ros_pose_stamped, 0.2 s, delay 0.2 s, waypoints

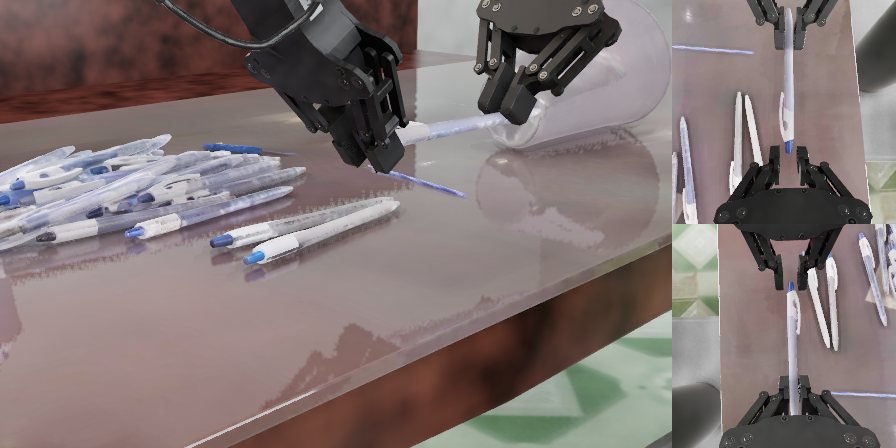R 214 85 68, 0 58 -82, 100 1 1, 9. L 213 192 58, 1 -57 -82, -100 -2 0, 16. Camera -132 496 160, 74 -60 -30, -63 -77 -1
right_pose: {position: {x: 0.2138, y: 0.0853, z: 0.0681}, orientation: {x: -0.670, y: -0.678, z: -0.215, w: 0.213}}
right_gripper: {position: 0.0093}
left_pose: {position: {x: 0.2131, y: 0.1922, z: 0.0580}, orientation: {x: 0.681, y: -0.669, z: 0.211, w: 0.210}}
left_gripper: {position: 0.0161}

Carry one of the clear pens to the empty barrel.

right_pose: {position: {x: 0.2132, y: 0.0854, z: 0.0691}, orientation: {x: -0.672, y: -0.675, z: -0.216, w: 0.213}}
right_gripper: {position: 0.0000}
left_pose: {position: {x: 0.2120, y: 0.1858, z: 0.0584}, orientation: {x: 0.680, y: -0.670, z: 0.214, w: 0.210}}
left_gripper: {position: 0.0000}
